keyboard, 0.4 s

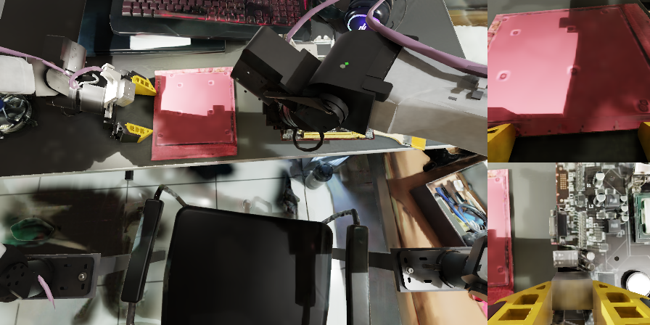R 81 428 236, 1 88 48, 100 -2 1, 27. L -219 538 287, 87 50 2, 1 1 -100, 94. Camera 550, 0 96 29, 100 0 0

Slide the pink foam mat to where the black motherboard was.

R> x27 L> d28 s1 e1
